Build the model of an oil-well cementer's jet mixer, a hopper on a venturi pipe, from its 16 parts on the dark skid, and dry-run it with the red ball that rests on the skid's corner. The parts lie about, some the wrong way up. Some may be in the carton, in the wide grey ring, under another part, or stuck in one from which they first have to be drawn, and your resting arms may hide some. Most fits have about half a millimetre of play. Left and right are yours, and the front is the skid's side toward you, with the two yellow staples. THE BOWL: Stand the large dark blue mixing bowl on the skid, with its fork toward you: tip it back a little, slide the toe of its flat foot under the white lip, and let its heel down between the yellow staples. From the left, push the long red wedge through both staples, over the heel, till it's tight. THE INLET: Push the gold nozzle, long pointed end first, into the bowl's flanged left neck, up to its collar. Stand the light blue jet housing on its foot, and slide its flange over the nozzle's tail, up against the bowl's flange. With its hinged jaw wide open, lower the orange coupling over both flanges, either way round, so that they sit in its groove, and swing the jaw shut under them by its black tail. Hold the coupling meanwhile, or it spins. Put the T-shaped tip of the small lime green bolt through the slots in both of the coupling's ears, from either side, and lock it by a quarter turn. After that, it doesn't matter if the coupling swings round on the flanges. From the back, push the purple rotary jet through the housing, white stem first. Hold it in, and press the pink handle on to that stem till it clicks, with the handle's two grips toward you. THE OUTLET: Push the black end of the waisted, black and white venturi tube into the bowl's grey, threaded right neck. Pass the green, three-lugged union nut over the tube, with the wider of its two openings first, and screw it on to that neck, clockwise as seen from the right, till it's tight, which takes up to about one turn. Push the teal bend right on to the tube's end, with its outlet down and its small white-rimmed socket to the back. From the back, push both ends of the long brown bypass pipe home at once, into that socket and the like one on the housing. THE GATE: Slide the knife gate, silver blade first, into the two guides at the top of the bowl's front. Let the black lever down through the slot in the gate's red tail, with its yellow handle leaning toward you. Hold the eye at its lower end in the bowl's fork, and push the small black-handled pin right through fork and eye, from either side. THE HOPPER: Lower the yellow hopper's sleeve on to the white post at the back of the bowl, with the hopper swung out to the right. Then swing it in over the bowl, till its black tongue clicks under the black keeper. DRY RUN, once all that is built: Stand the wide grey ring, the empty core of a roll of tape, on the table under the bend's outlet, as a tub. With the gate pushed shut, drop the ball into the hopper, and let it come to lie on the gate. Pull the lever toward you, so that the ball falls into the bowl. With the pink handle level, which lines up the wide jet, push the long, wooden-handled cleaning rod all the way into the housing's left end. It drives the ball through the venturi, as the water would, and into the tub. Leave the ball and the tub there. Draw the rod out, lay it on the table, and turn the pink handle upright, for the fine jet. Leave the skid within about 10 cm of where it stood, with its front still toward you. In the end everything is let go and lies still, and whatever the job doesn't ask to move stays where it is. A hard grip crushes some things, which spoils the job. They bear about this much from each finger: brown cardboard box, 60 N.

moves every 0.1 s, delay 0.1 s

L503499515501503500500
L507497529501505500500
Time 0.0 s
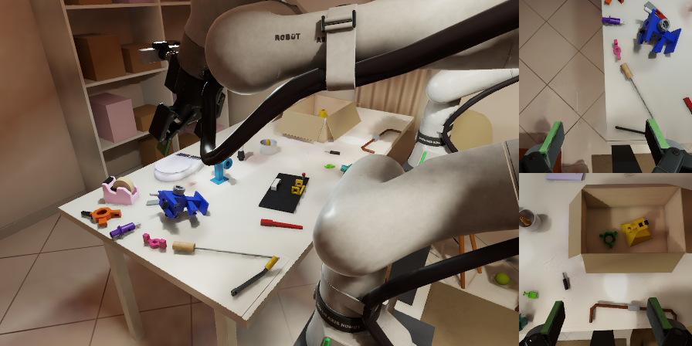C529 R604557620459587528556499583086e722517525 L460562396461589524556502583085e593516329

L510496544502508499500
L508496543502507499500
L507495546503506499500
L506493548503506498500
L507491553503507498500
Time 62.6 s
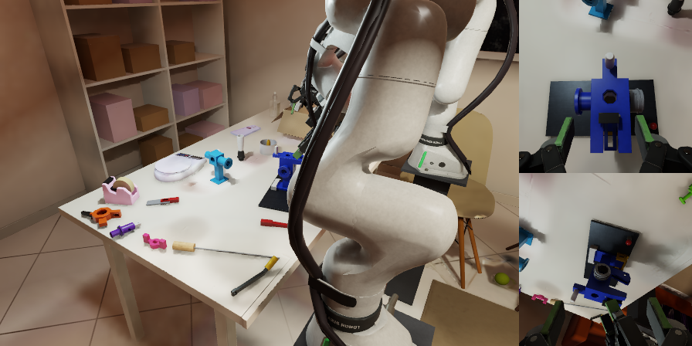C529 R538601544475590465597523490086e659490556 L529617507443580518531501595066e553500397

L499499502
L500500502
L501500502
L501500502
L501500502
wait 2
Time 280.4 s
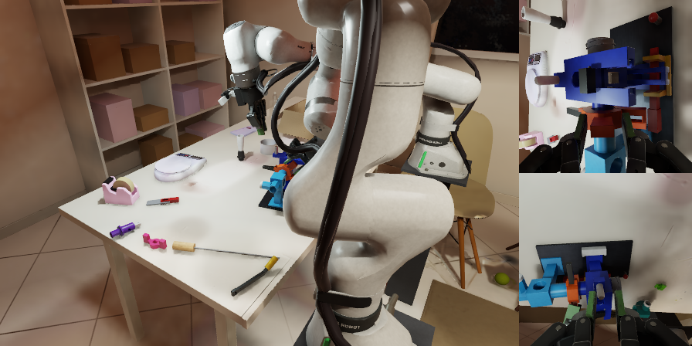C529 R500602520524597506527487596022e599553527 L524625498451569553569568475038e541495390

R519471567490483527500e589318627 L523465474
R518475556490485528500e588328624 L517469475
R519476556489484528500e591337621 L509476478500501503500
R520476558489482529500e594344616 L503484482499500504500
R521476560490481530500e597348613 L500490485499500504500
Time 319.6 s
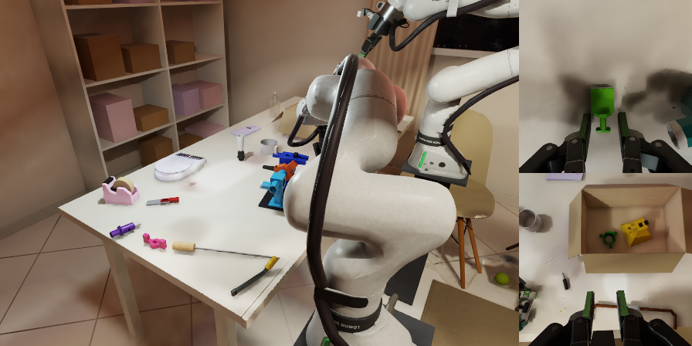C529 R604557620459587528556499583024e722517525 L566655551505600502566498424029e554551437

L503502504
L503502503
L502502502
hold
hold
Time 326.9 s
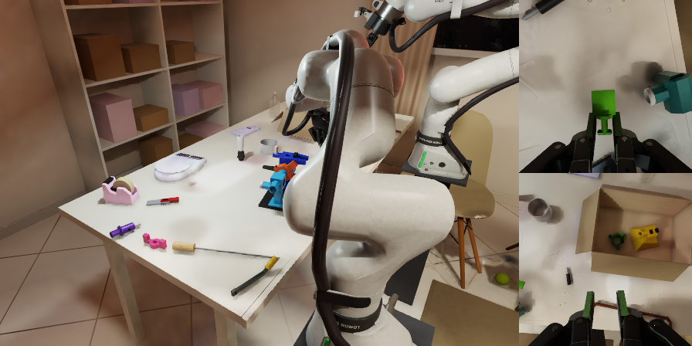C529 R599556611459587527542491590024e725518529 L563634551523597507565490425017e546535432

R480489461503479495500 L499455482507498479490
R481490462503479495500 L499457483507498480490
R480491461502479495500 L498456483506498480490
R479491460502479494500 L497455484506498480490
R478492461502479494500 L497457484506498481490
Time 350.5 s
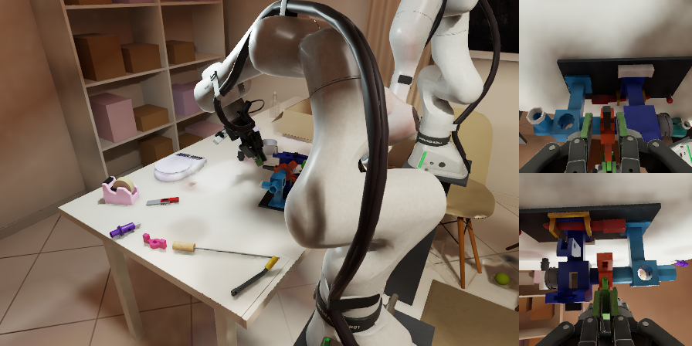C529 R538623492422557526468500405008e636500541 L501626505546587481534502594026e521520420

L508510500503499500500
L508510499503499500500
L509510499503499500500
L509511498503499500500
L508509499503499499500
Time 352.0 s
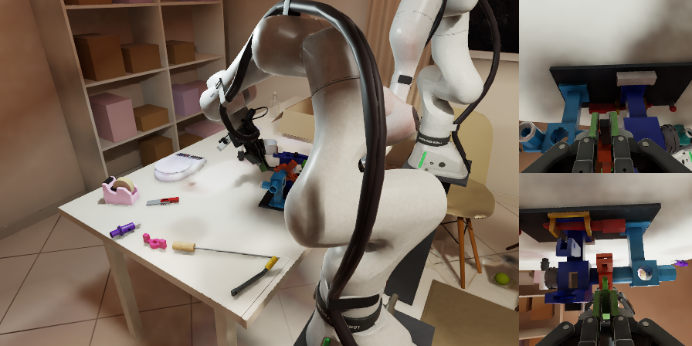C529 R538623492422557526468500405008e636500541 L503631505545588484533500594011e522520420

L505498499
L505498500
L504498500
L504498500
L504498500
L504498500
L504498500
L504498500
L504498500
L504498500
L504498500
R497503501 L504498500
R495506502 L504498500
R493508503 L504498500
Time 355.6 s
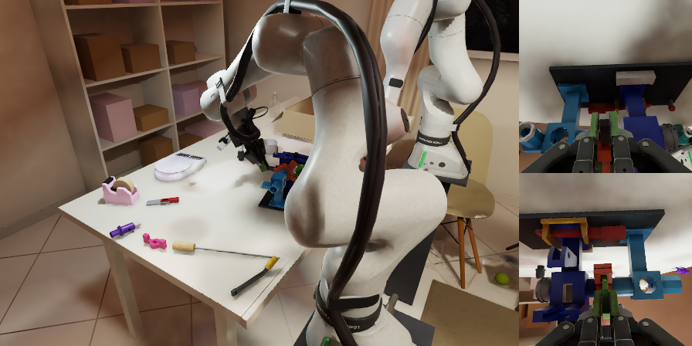C529 R533627493424560525469500405008e631502541 L503631505545588485533500594011e522519419

R500500503 L505499499
R500502503 L504499499
R500503503501500497493 L504499499
R500505503501500497493 L504499499
R500504503501500497493 L504499499
R500504503502500497493 L505499499
R500504503502500497493 L505499499
R500504503502500497493 L505499499
R500504503501500497493 L505499499
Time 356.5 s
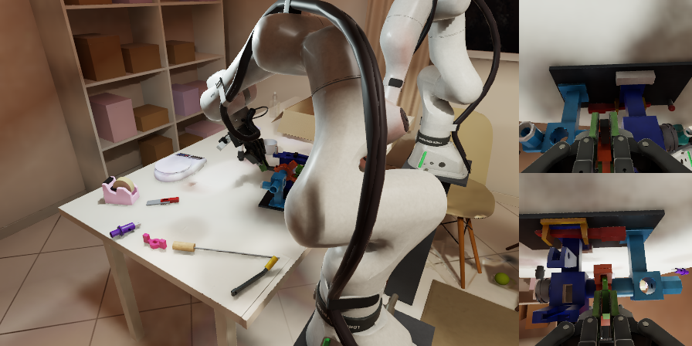C529 R533627493424560524469500405008e631502541 L503631505545588485533500594011e522519419

R500504503 L505499499
R500504503 L505499499
R500503503 L505499499
R500503503 L505500499
R500503503 L505500499
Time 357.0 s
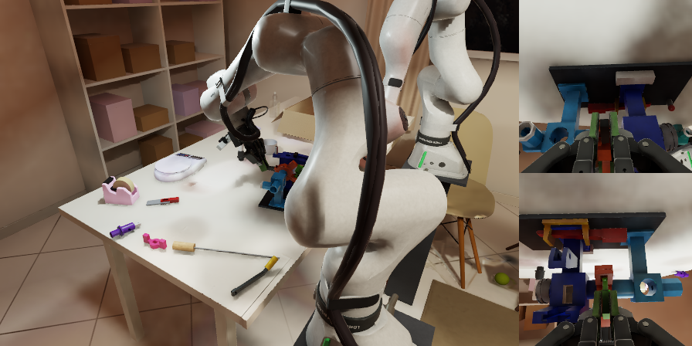C529 R533628493425562524470501405008e631502541 L503631505545588485533499594011e522519419

R500501502 L505500499
L504500499
R501498501 L504500499
R500500501 L504500499
R499503501 L504500499
R499503501 L504500499
R498505501 L504500499
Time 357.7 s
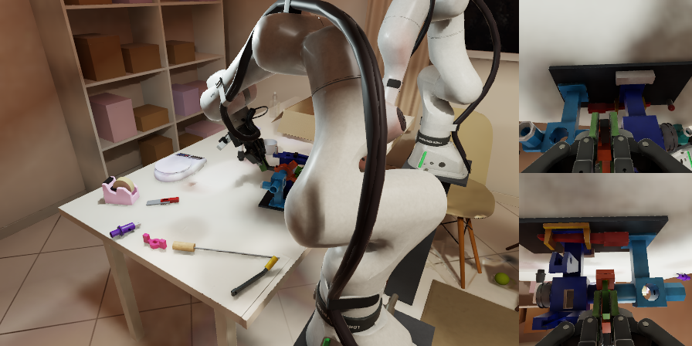C529 R533629494426563525469501405008e630503541 L503631505545588485533499595011e522519419

R497507502 L504500499
R498506501 L504500499
R498507502 L504500499
R498508502 L504500499
R498507502 L504500499
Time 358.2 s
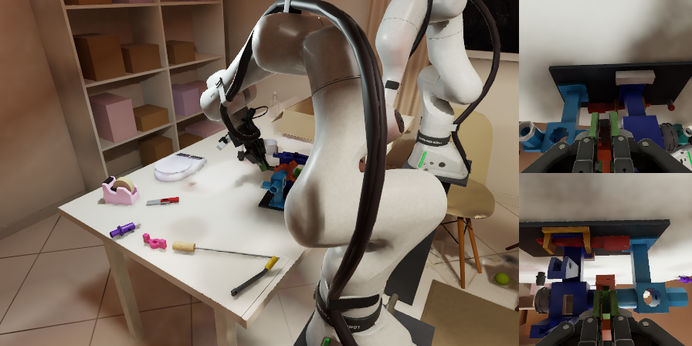C529 R532631494427563525469502405008e628504541 L503631505545588485533499595011e522519419

R499505502 L504500499
R499503502 L504500499
R499503502 L505500499
R499503502 L505500499
R499503502 L505500499
R500503502 L505500499
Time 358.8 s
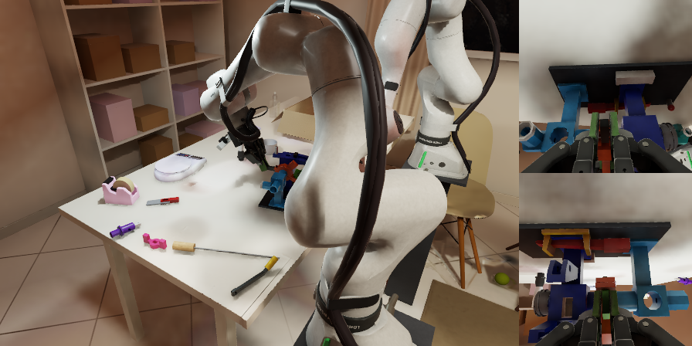C529 R532632494427563525469502405008e628504541 L503631505545588485533499595011e522519419

R500502502 L505500499
R500502502 L505501499
R500502502 L505501499
R501506501499504504493 L503503499
R502509501498508506493 L502505499
R502509500496514507493 L502505499
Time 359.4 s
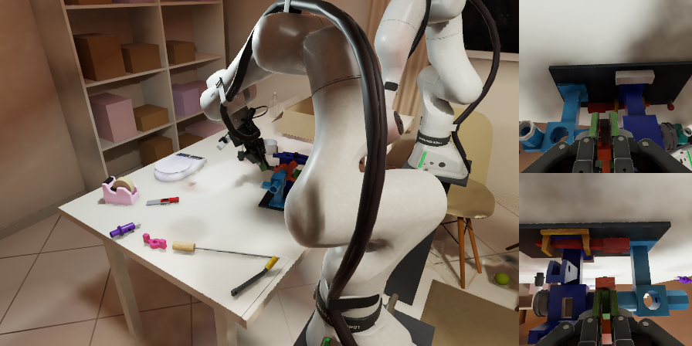C529 R531632494426563525469502405008e627505541 L503631505545588485533499595011e522518419

R502509499494520506493 L502505499
R502509499492524504493 L502505499
R502509498491526503493 L502505499
R503509498490527503493 L502505499
R503509497490527503493 L502505499
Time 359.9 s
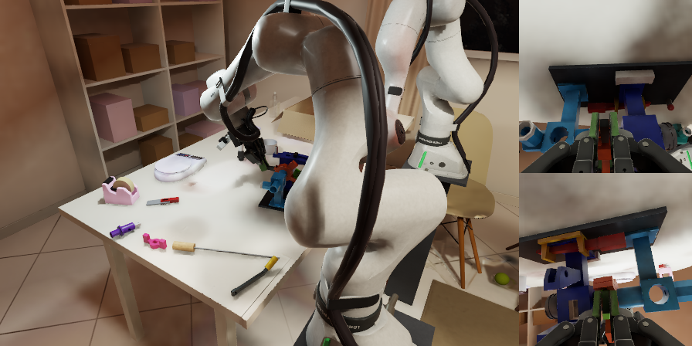C529 R531632494429560537448491415008e625507537 L503631505545588485532499595011e522518419

R503509497490527502493 L502505499
R504510497490527502493 L502505499
R504510497490528502493 L502505499
R505510496490528503493 L502505499
R505510496490528502493 L502505499
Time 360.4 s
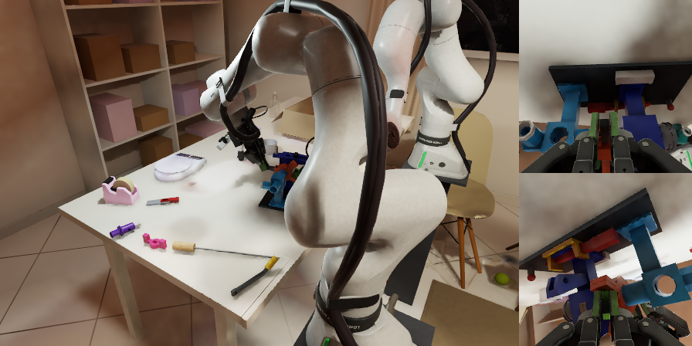C529 R530632493440562550425478437008e622511534 L503631505545588485532499595011e522518419

R505511496490527502493 L502505499
R506511496490527502493 L502505499
R506511496490528502493 L502505499
R506511496490528502493 L502505499
R507511496490528502493 L502505499
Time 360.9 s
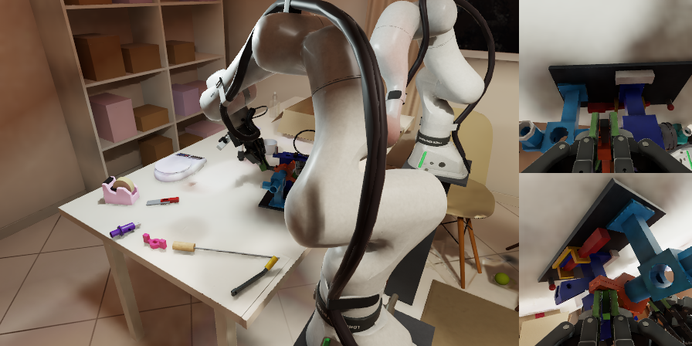C529 R529631493454567558411468467008e618516531 L503631505545588485532499595011e522518419

R507511496490528502493 L502505499
R507511496490528502493 L502505499
R507511496490528501493 L502505499
R507511496490528501493 L502505499
R507511496490528501493 L502505499
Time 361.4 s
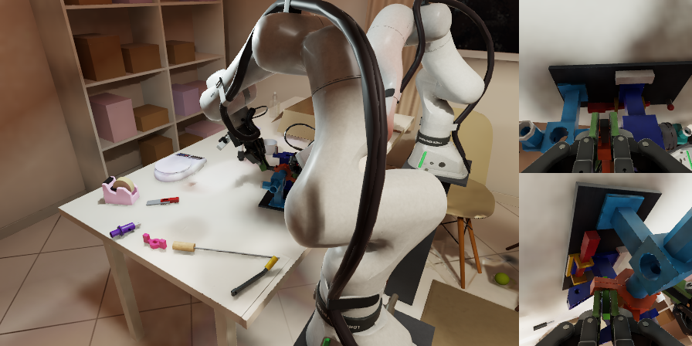C529 R528631493470573561408462500008e615520530 L503631505545588485532499595011e522518419

R507511496489527501493 L502505499
R507511496492520500493 L502505499
R508511496495513499493 L502505499
R508512496498507498493 L502505499
R509512496499505498493 L502505499
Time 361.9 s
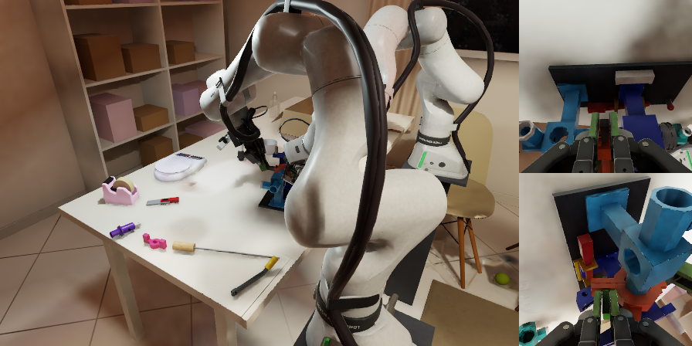C529 R528631493482578560412460525008e613522530 L503631505545588485532499595011e522518419

R509512496499504498493 L502505499
R509512496499503498493 L502505499
R509512496499503498493 L502505499
R509512496499503498493 L502505499
R505506498500501499493 L501503500499501500490
R501500500500500500493 L500500500500500500490
R501500500500500500514 L500500500500500500515
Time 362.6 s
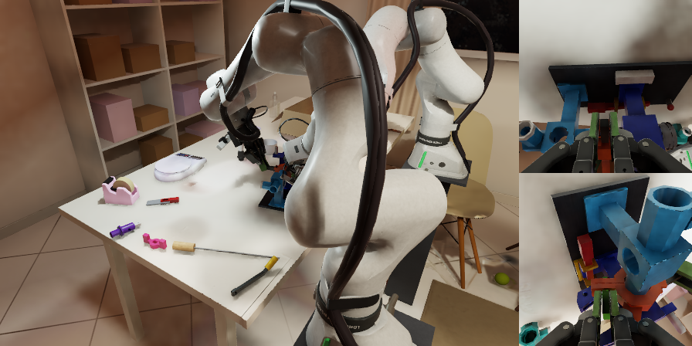C529 R528631493483578560412460527007e612523530 L503630505545588485532499595011e522518419

R501500499500500500510 L500501500500500500515
R501500499500500500510 L500501500500500500515
R501499498 L496501500500500501507
R501497497 L491500500
R501496497 L489499500
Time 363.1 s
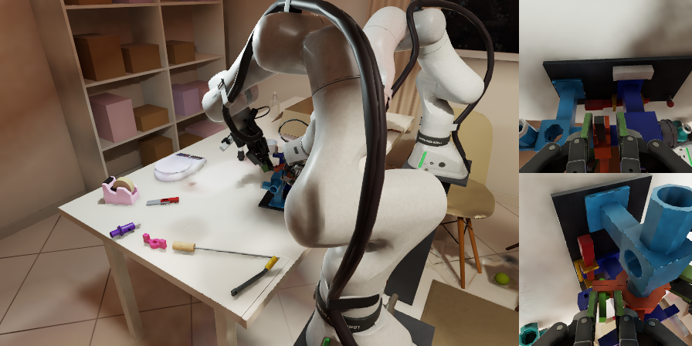C529 R528632493483578560412461527017e612523530 L506631505547587485532498595026e523518419

R501496497 L489499500
R501496497 L491500499
R501496497 L493500499
R501496497 L496501500
R501497497 L498501500
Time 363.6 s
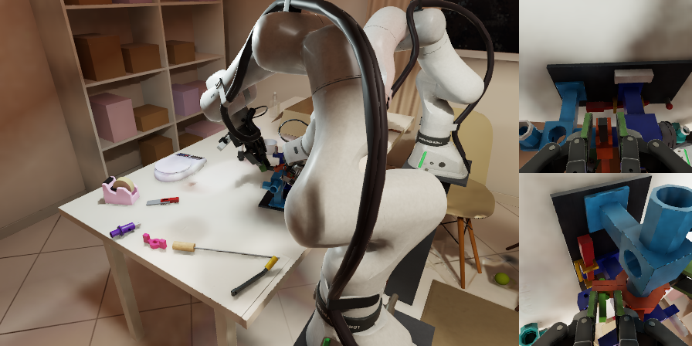C529 R528632493483578560412460527017e612523530 L503630505546588486531498595026e522518419

R503491493 L495494501
R505486489 L491487503
R508473480 L484472505
R511463474 L479459505
R511469480 L483466503
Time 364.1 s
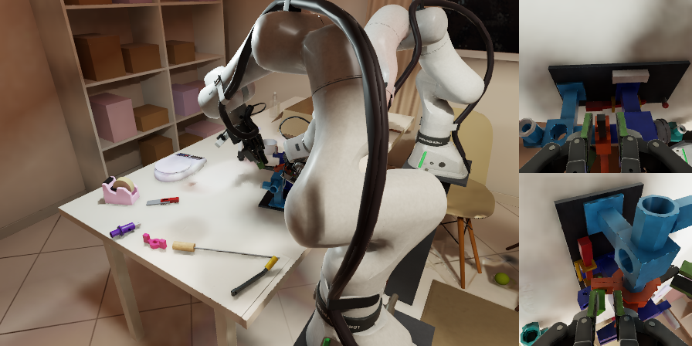C529 R527628489481579558413459527017e613522530 L501627506545588487532497595026e522518418

R510480489501501498500 L488477501
R508492499502501497500 L495491499
R506499505502501496500 L500499498497501500500
R506501505502501496500 L501501497497501500500
R506501505502501496500 L501501497497501500500
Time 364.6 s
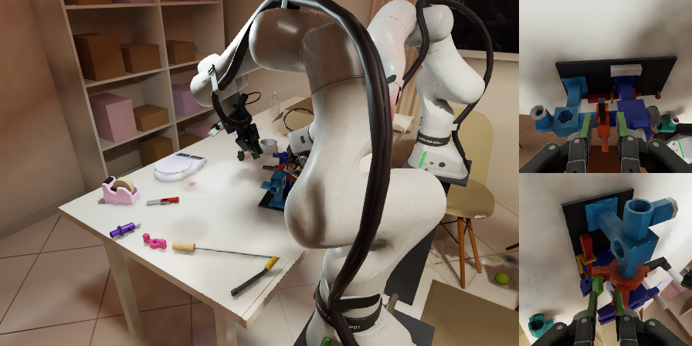C529 R529621484479579558413458527017e615521528 L497619507545588488532496595026e521517417

R504501503501501497500
R502501502
L500502502
L500502503
L500502502
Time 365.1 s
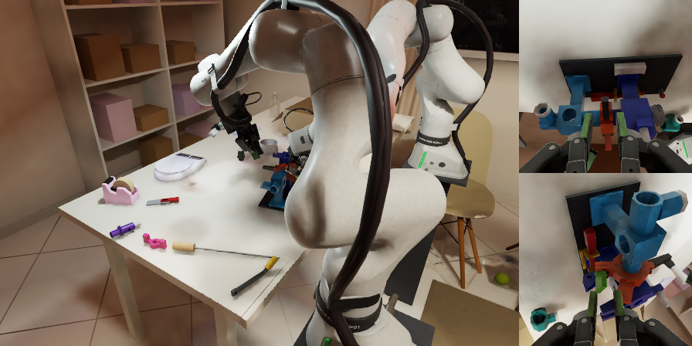C529 R530621485482578560412460527017e615521528 L497619506545588486533498594026e521517417

R499502500
hold
hold
hold
hold
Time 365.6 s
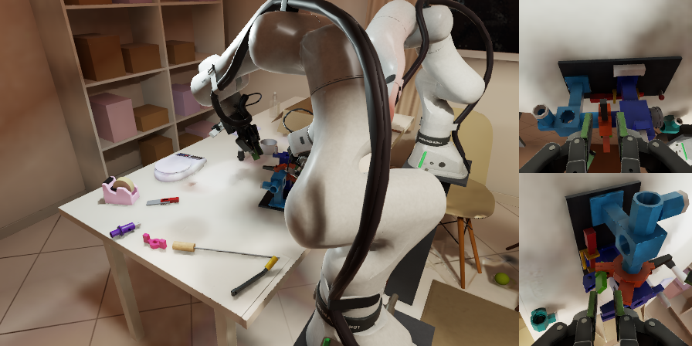C529 R530621485483578560412460527017e615521528 L497620507545588486533499594026e520518418

hold
hold
R501500500501495499525 L488495493502498497500
R502501501502490499525 L475491487503495495500
R503502502502485498523 L464488482505494492500
R504503502503482499514 L459484479507493490500
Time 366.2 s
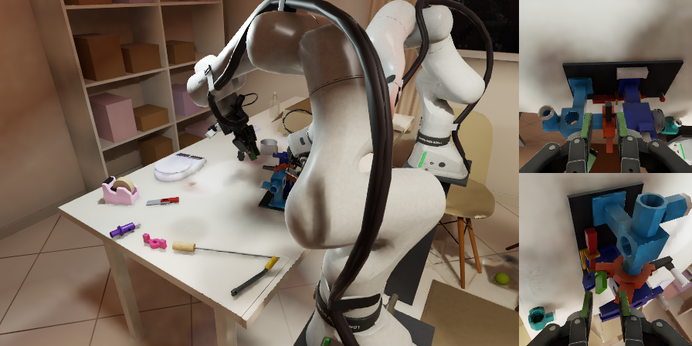C529 R530622485483578560410462523032e615521528 L493620505546588486530499595026e519518417

R505501503503480500507 L461482480509493489500
R506499505503480500500 L463481481510494489500
R507497506503479500500 L465481482510494489500
R508496507503479500500 L466482482510494488500
R508497507504479500500 L465482483510494488500
